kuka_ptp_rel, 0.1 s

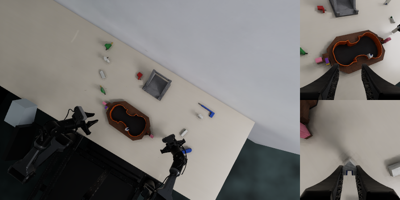R joints -8 99 -52 26 43 -82, 320 -273 59, 19 28 -94, 82 -57 -1, 20. L joints -6 55 -46 -31 55 26, 228 186 253, 51 -46 -73, -42 -87 25, 38. Camera 399 -84 1314, 7 5 -100, 50 -86 -1

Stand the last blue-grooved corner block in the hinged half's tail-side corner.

R: PTP_REL {A1 2.40, A2 0.38, A3 -1.81, A4 -1.43, A5 0.68, A6 4.39}
R: GRIP(0.0)
